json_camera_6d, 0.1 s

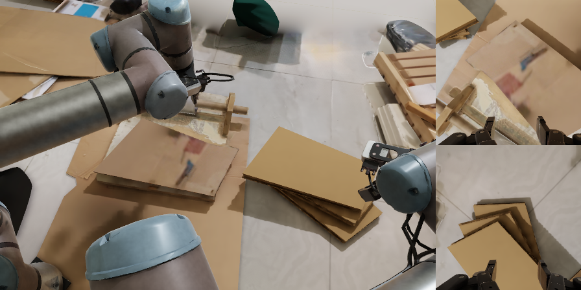R 365 101 690, -8 34 94, -87 43 -23, 55. L -96 -117 813, -2 46 89, -90 38 -21, 55. Camera 900, 0 -53 -85
{"right": {"position": [0.365, 0.101, 0.690], "rotation": [0.480, 0.836, -0.265, -0.873, 0.428, -0.232], "gripper": 0.055}, "left": {"position": [-0.096, -0.117, 0.813], "rotation": [0.433, 0.802, -0.412, -0.901, 0.377, -0.213], "gripper": 0.055}}

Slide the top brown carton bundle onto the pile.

{"right": {"position": [0.433, 0.095, 0.750], "rotation": [0.707, 0.663, -0.245, -0.702, 0.620, -0.350], "gripper": 0.046}, "left": {"position": [0.015, -0.098, 0.851], "rotation": [0.659, 0.614, -0.435, -0.751, 0.571, -0.332], "gripper": 0.047}}
